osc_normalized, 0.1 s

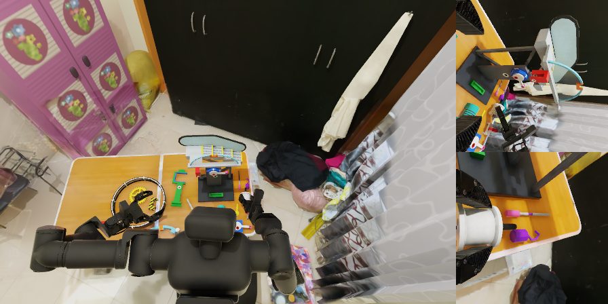R 438 -173 45, 71 17 -68, -2 -96 -26, 56. L 301 282 325, 63 -73 -28, -76 -65 0, 105. Camera -142 -42 1521, 52 -1 -85, 2 -100 2

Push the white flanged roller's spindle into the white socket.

[-0.008, -0.007, 0.018, 0.000, 0.000, 0.000, 0.71, 0.000, 0.000, 0.000, 0.000, 0.000, 0.000, -0.99]
